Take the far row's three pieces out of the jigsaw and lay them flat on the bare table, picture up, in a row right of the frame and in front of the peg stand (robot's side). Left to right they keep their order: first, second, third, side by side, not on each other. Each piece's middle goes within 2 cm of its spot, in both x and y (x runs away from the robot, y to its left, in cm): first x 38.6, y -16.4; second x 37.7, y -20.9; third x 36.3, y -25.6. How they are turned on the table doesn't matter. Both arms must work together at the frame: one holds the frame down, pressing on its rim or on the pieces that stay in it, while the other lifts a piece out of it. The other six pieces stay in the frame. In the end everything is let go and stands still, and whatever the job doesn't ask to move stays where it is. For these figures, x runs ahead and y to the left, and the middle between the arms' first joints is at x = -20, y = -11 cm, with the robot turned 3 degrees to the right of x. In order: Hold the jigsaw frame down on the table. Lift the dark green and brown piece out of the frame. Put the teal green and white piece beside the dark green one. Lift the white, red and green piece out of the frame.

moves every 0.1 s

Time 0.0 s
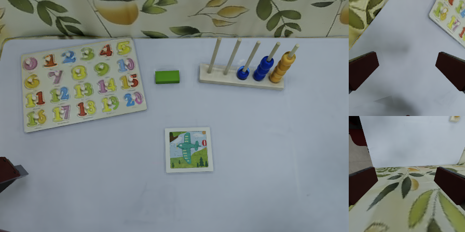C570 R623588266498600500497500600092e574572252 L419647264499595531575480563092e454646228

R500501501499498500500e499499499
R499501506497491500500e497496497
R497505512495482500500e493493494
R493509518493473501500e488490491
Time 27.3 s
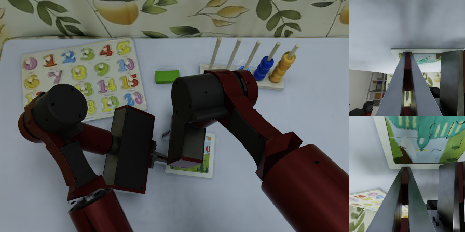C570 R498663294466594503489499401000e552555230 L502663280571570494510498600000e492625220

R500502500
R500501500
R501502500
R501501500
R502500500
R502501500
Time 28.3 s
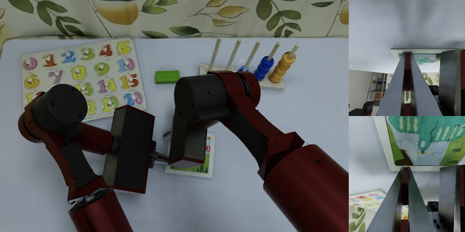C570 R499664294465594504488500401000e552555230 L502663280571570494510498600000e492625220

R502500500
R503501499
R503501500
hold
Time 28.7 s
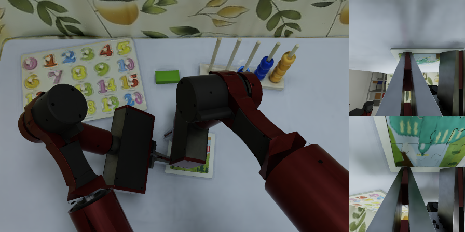C570 R500664294465594504488500401000e552555230 L502663280571570494510498600000e492625220

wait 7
R500499500
R501498500
R501498500
R501499499
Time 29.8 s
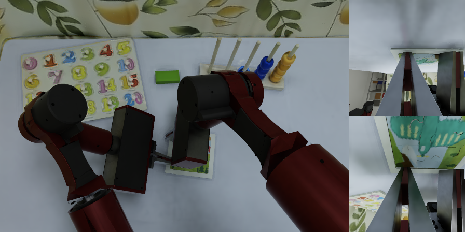C570 R500664294466594504488500401000e552554230 L502663280571570494510498600000e492625220

R501498499
R500498500
R500498500
R500498500
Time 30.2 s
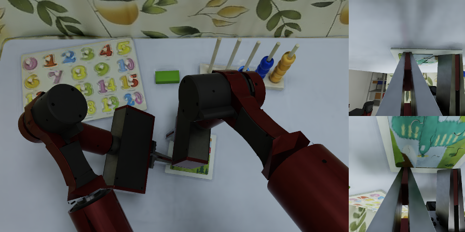C570 R501663294466594504488500401000e552554230 L502663280571570494510498600000e492625220

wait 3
R501499500
hold
R500498500
R501498500
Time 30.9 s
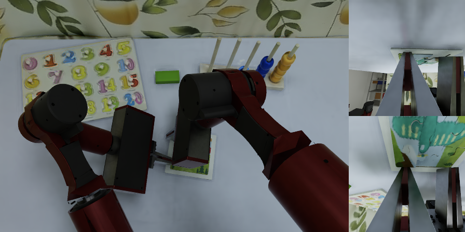C570 R501662294466594504488500401000e552553229 L502663280571570494510498600000e492625220

hold
R501499501
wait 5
R500500501
R500500502
R501500502
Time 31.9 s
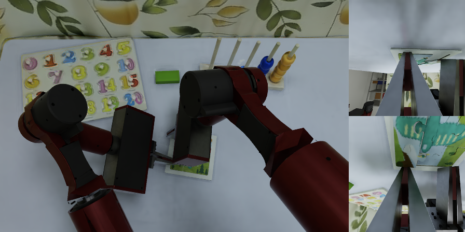C570 R501662295466594504489500401000e552553230 L502663280571570494510498600000e492625220

R501500502
R500500502
hold
hold
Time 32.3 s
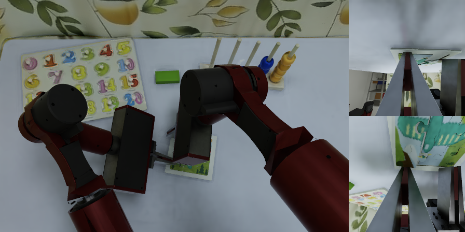C570 R501662295466594504489500401000e553553230 L502663280571570494510498600000e492625220

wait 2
R501500501
hold
R500501501
R500501501
R500502501
R500502501
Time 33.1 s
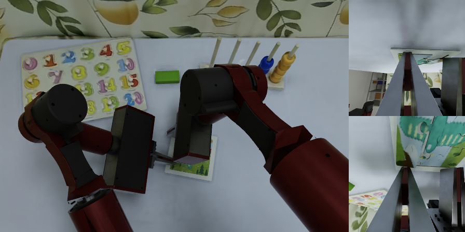C570 R501662296466594504489500401000e553554231 L502663280571570494510498600000e492625220

R499501501
R497501501
R496499500
R496498500
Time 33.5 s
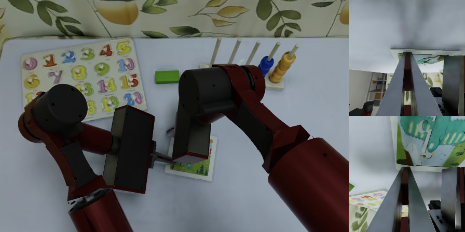C570 R501662296466594504488500401000e553555231 L502663280571570494510498600000e492625220

R498498500499503496540
R500498500498504493540
R502498499498503492527
R503499498498504491507
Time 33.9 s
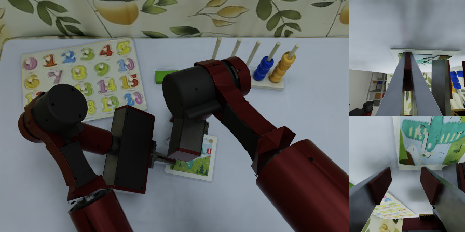C570 R502661297476597504481499402047e552558231 L502663280571570494510498600000e492625220

R503499497499504492500
R503500497499503494500
R502500498499502495500
R503500498499502496500
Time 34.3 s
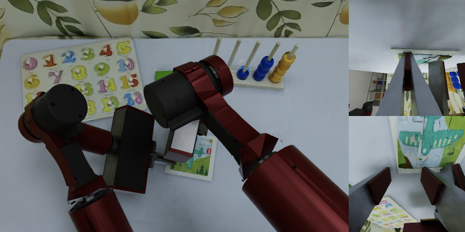C570 R503661296485599503477500403047e551562230 L502663280571570494510498600000e492625220

R503500498499501497500
R502500498499501497500
R502500498499502497500
R502500499500501497500
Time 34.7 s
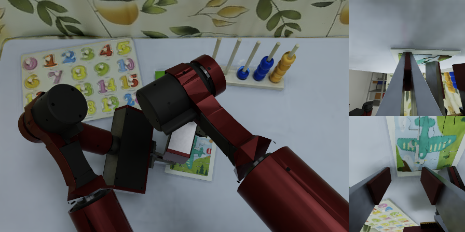C570 R505661295491600503475500403047e551564231 L502663280571570494510498600000e492625220

R501500499
R501501498499501499500
R501500499499501498500
R502500499500501498500
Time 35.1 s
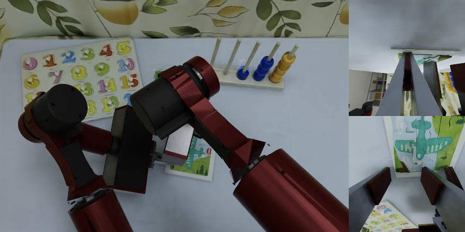C570 R505661294494600502474500403047e551566231 L502663280571570494510498600000e492625220

R502501499500501498500
R502501498499501498500
hold
R502500499500501499500
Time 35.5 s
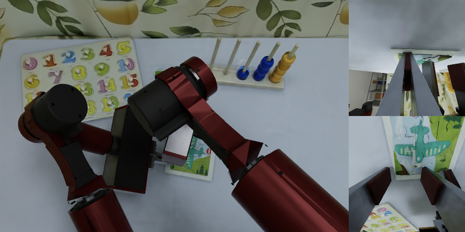C570 R506661294496600502473501404047e551567231 L502663280571570494510498600000e492625220

R502500499500501498500
R501500499499501498500
hold
hold
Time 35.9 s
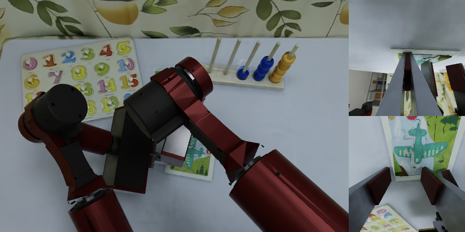C570 R506661294498600501472501404047e551568232 L502663280571570494510498600000e492625220

hold
hold
R501503500
R501506501
R501505501
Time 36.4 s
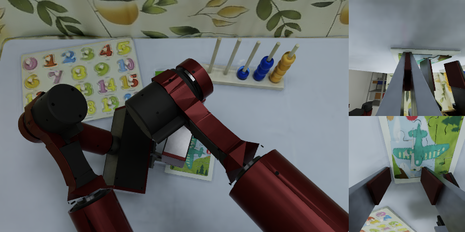C570 R506663293499600501472500404047e551569232 L502663280571570494510498600000e492625220

R501504500
R500504500
R500503500
R500502500
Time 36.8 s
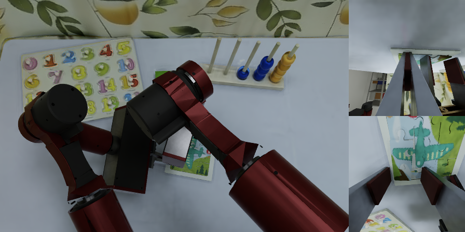C570 R507664294499600501472500404047e552570232 L502663280571570494510498600000e492625220

hold
R500501500
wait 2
R500500500500501500495
R500501500500501500495
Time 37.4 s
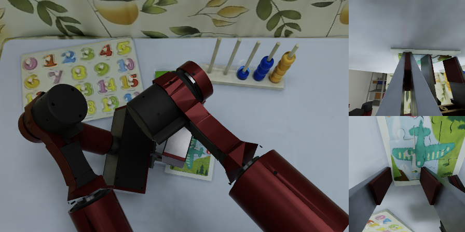C570 R507664294499600501471500404044e552570232 L502663280571570494510498600000e492625220

R500500500500500500490
R500500500500500500490
R500500500500500500490
R500500499500500500490
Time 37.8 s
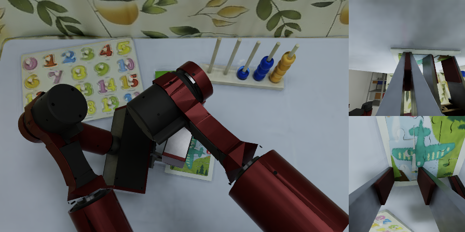C570 R507664294499600501471500404036e552570232 L502663280571570494510498600000e492625220

R500500500500500500490
R500500500500500500505
hold
R499498500
